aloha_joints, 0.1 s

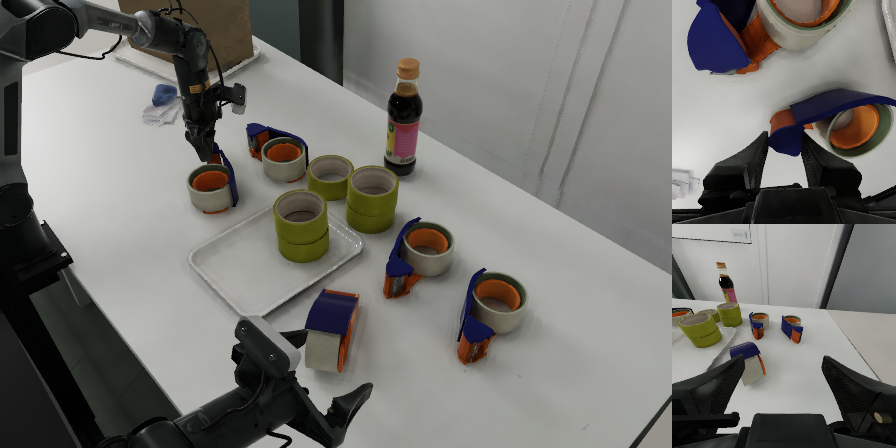R joints 4 2 1 1 21 -1, 178 -286 155, 95 5 -31, 6 -100 3, 100. L joints 3 113 -76 -7 60 41, 367 302 53, -2 -5 -100, -60 -80 6, 40. Camera -74 -582 749, 48 54 -69, 75 -66 0
[0.061, 1.964, -1.323, -0.118, 1.039, 0.709, 0.40, 0.076, 0.032, 0.020, 0.012, 0.358, -0.020, 1.00]

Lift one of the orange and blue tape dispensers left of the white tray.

[0.056, 1.955, -1.324, -0.117, 1.047, 0.703, 0.00, 0.076, 0.032, 0.020, 0.012, 0.358, -0.020, 1.00]
